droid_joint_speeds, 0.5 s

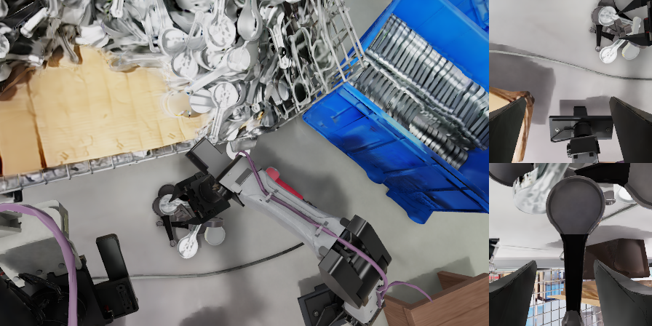R joints 32 131 94 -45 -28 110, 338 120 126, -14 47 -87, -97 -26 2, 58. L joints 11 85 111 -88 5 10, 272 263 417, 46 0 -89, -1 -100 -1, 87. Camera 315 114 873, 12 -23 -97, -28 -94 19

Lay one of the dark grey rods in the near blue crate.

[0.00, 0.00, -0.01, 0.00, 0.00, -0.01, 1.00, 0.00, 0.00, 0.00, 0.00, 0.00, 0.00, 0.00]
